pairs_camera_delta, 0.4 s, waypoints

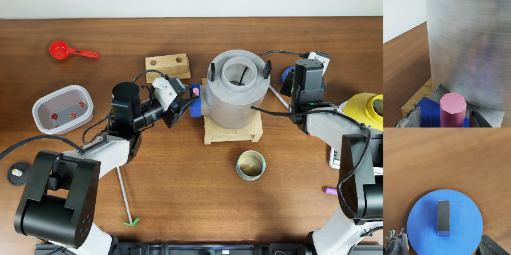R 313 -143 907, 27 -48 83, 94 34 -11, 37. L -3 -86 812, 82 -42 39, 55 78 -31, 35. Camera 898, -1 -35 -94

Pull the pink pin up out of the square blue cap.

R: position x=+0 y=+0 z=+0 rotation rx=-0.1 ry=+0.0 rz=+0.0 grip=+1 | L: position x=+6 y=-1 z=-1 rotation rx=-0.2 ry=+0.6 rz=-0.2 grip=-1
